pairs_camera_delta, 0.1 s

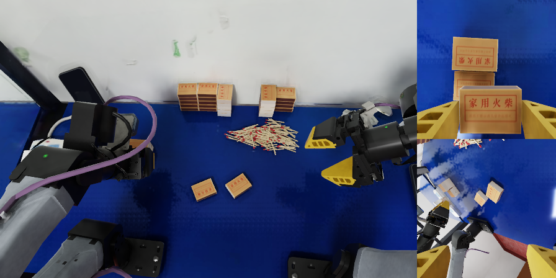R 209 36 496, -71 28 65, 57 77 29, 64. L -167 48 597, 14 3 99, 99 -1 -14, 49. Camera 619, -7 -46 -89

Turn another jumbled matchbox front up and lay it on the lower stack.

R: position x=+37 y=+10 z=-6 rotation rx=+19.1 ry=-0.7 rz=-26.0 grip=+1 | L: position x=-13 y=+6 z=+16 rotation rx=-0.9 ry=-2.6 rz=+3.8 grip=-7
